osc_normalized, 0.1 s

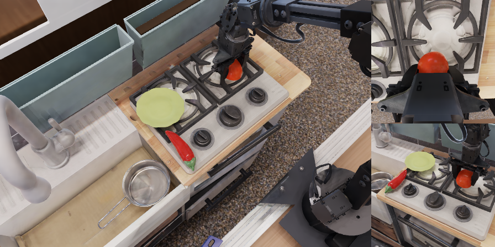R 310 -64 60, 0 0 -100, -6 -100 0, 41. Camera 84 252 550, 34 -29 -89, -65 -76 1

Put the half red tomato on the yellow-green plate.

[0.000, 0.000, 0.000, 0.000, 0.000, 0.000, -0.13]
